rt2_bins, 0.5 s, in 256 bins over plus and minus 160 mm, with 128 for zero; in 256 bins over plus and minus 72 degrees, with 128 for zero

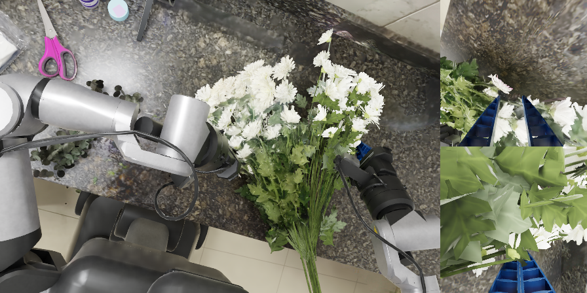R 454 -405 73, 63 9 -77, 78 -2 63, 0. L 312 -86 86, -2 -52 -86, 56 71 -44, 33. Camera 295 100 856, 4 -19 -98, 33 -92 20

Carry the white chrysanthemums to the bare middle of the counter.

0 175 206 129 128 128 156 255 116 163 127 132 133 154 167
